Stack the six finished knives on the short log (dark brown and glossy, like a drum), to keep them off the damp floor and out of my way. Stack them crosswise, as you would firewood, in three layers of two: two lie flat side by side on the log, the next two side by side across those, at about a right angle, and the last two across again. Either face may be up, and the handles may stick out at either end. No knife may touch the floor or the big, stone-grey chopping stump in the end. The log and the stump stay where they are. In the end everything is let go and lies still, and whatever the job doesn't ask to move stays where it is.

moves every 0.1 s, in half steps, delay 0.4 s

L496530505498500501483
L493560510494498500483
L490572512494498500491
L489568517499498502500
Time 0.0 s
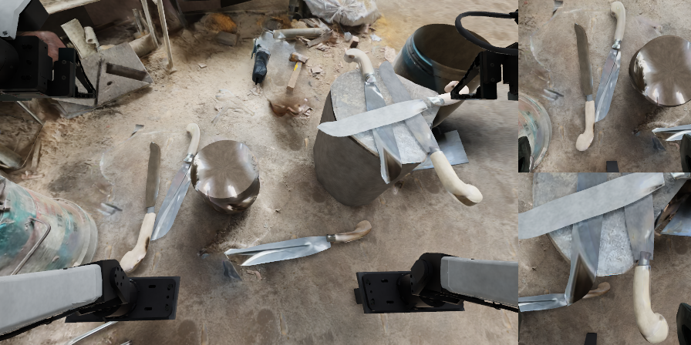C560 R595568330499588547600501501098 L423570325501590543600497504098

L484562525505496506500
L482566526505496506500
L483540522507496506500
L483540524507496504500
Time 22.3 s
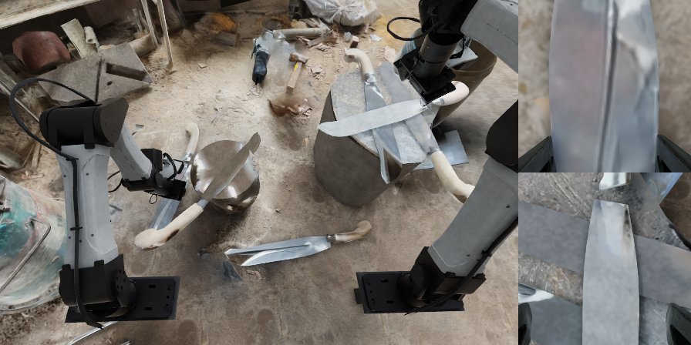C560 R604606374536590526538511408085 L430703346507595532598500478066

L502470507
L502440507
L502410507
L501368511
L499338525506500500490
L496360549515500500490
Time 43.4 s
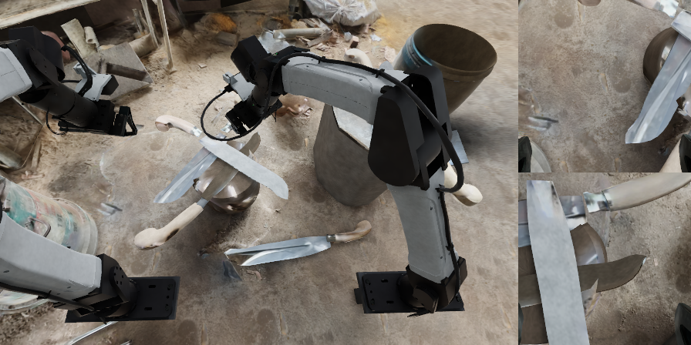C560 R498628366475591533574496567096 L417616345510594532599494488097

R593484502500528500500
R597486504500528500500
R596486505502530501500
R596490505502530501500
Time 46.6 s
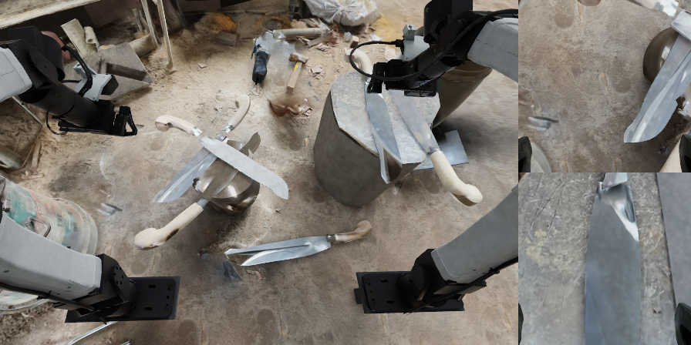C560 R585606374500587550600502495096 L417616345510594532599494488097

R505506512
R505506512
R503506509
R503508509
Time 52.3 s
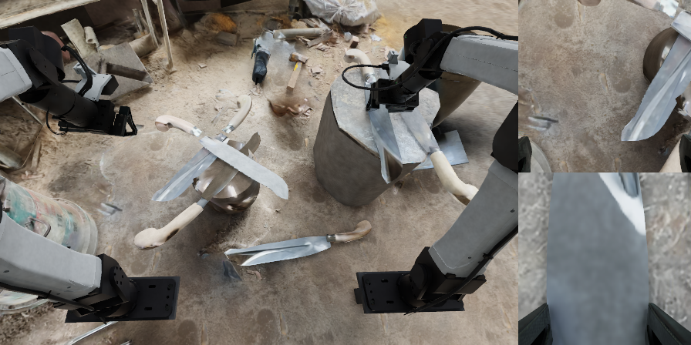C560 R588624376500594535600502493059 L417616345510594532599494488097

R499412516515500500490
R498454508508500500490
R499470504506498500490
R499466512511498499490
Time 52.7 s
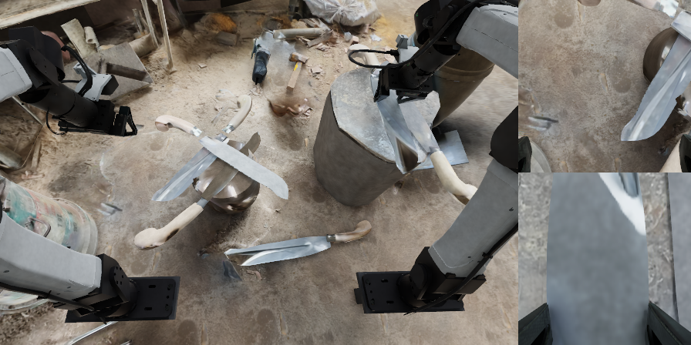C560 R588610374500595530600502493059 L417616345510594532599494488097

R500460523516498501490
R499460525519498499490
R500462523517500499490
R499468518515500500490
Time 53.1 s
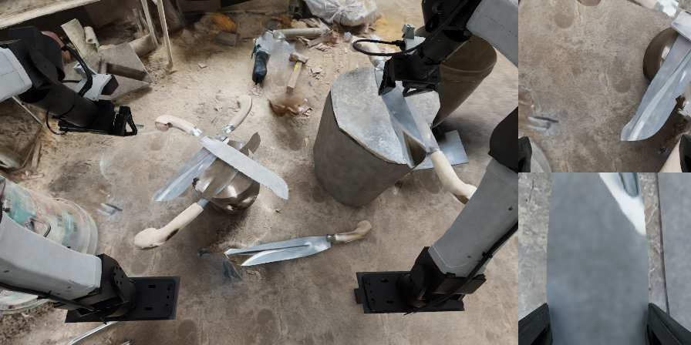C560 R588607373500596528600502493059 L417616345510594532599494488097

R499472516513498500490
R498476514511498499490
R500482508508500500490
R499486504506500500490
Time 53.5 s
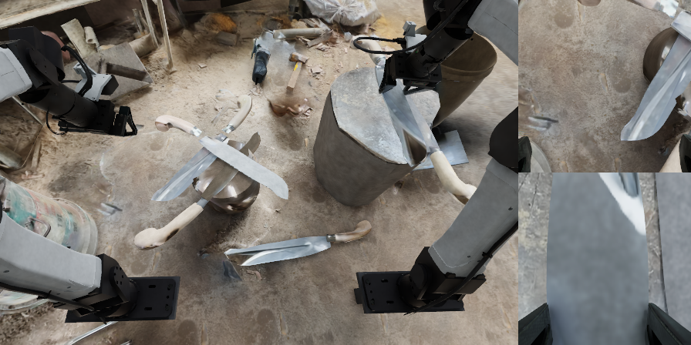C560 R588605373500596529600502493059 L417616345510594532599494488097

R499488502
R498488499
R499490498
R499492498
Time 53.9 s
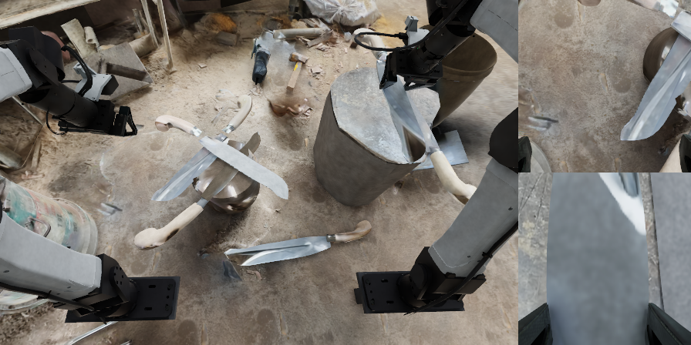C560 R588604375500595532600502493059 L417616345510594532599494488097

hold
hold
R501506498
R501506498
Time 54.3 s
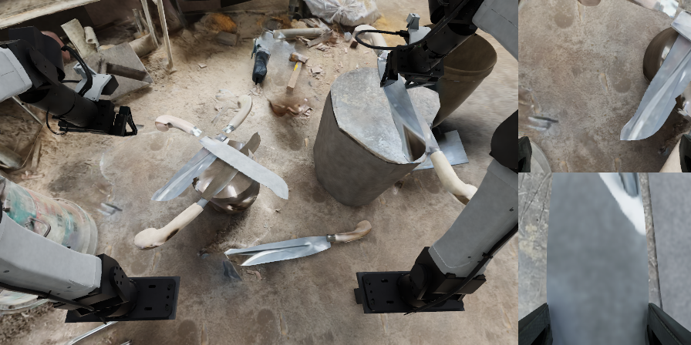C560 R588602376500594534600502493059 L417616345510594532599494488097

R471514492498496499490
R444520484498492499490
R430524477498490499490
R414526473496486499490
R416526475499484498490
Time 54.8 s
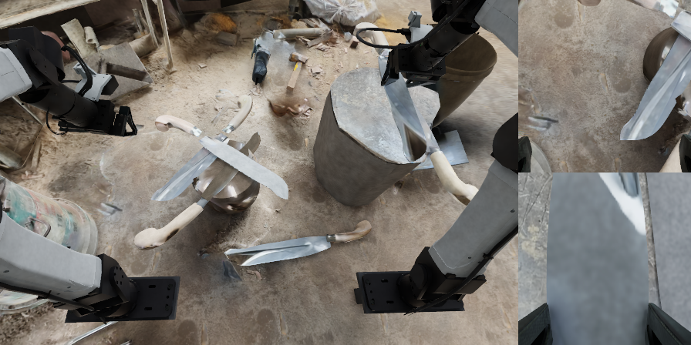C560 R588601376500594535600502493059 L417616345510594532599494488097

R421526477499484498490
R451522483499492498490
R451522483499492496490
R443524481499490496490
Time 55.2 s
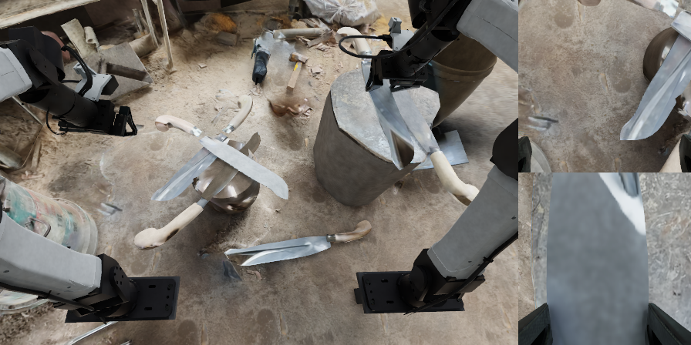C560 R576604372497594534600503501059 L417616345510594532599494488097

R430528477499488496490
R444524479499490496490
R444526479499490496490
R444526479499490496490
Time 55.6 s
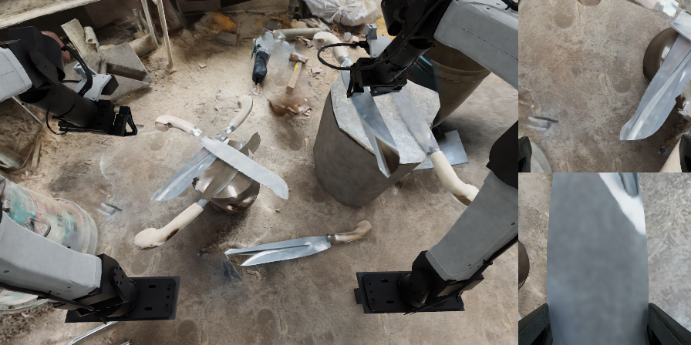C560 R565606370494594534599503510059 L417616345510594532599494488097

R433528478499488496490
R451524483499490496490
R445530480500488494490
R444538479498488493490
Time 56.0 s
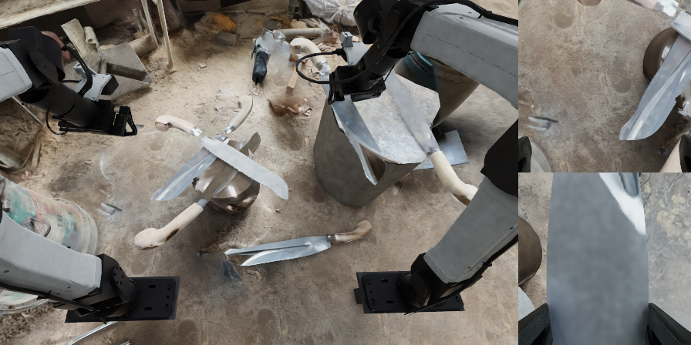C560 R554608366491594533598503520059 L417616345510594532599494488097

R434544476498486493490
R449540481498492493490
R447546482496490493490
R447554482495490490490
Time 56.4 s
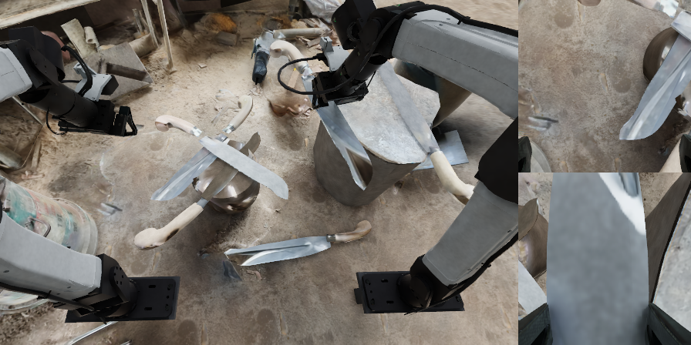C560 R543609364487593534596503528059 L417616345510594532599494488097

R435562481495488490490
R450562487495492490490
R443570487493490490490
R443572489493490490490
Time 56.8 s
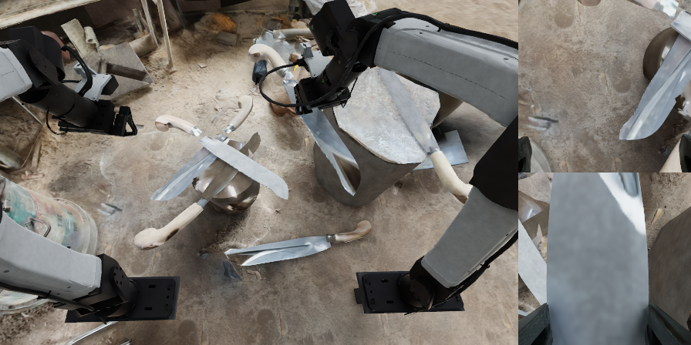C560 R533610360484593534593503537059 L417616345510594532599494488097

R431574488495488488490
R445562494497492491490
R437554494498490491490
R434550497500488492490
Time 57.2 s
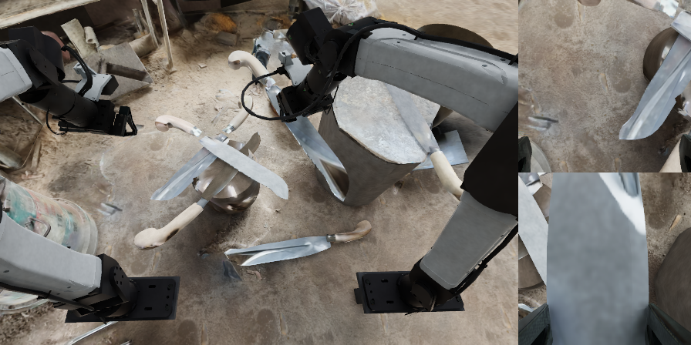C560 R523612356481593533589502545059 L417616345510594532599494488097

R421552498502486492490
R442554498500490492490
R442562493498488491490
R440566493499488489490
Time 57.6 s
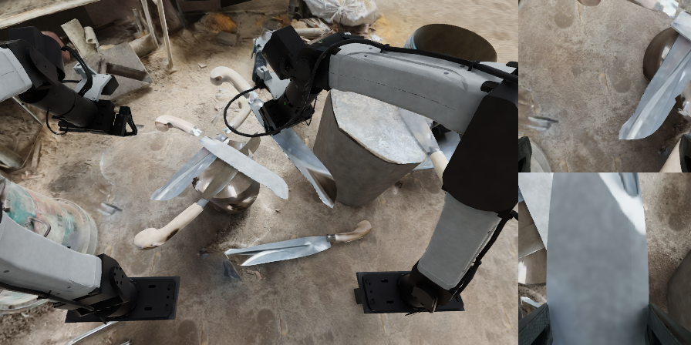C560 R514618352481594529586501552059 L417616345510594532599494488097

R427570493499484489490
R443562494499488489490
R442568491499486489490
R444572492501484490490
